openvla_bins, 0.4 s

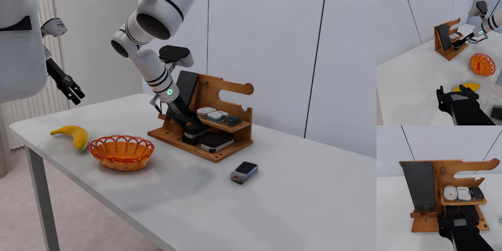R 7 2 884, 40 59 70, 75 24 -62, 59. L -338 -87 942, 57 74 36, 12 35 -93, 61. Camera 371, 0 -94 -35

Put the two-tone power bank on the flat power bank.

123 120 119 128 128 128 248 128 128 128 128 128 128 255
